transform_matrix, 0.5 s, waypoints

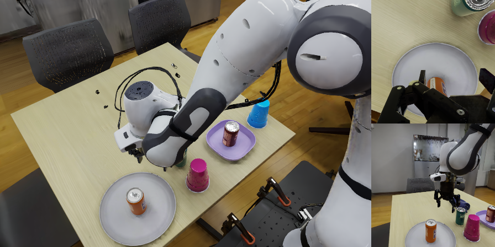R 496 168 143, 1 -1 -100, -87 -49 0, 87. Camera 79 390 907, 48 -42 -77, -66 -75 0
matrix: 0.491 -0.871 0.007 0.496 -0.871 -0.491 -0.010 0.168 0.012 -0.001 -1.000 0.143; gripper: 0.087

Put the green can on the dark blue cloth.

matrix: 0.500 -0.866 -0.005 0.513 -0.866 -0.500 -0.002 0.036 -0.001 0.005 -1.000 0.140; gripper: 0.088
